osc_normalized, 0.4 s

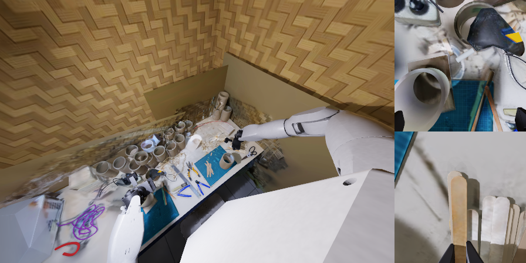R 353 -517 20, -6 8 -100, 54 -84 -10, 9. L 442 213 229, 42 0 -91, 0 -100 0, 89. Base. Head -35 55. Camera 184 14 944, 46 -33 -82, -58 -81 0

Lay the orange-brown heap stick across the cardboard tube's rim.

[-0.027, 0.019, 0.043, 0.004, 0.018, 0.000, 0.86, 0.000, 0.000, 0.000, 0.000, 0.000, 0.000, -0.97, 0.000, 0.000, 0.000, 0.000, 0.000]
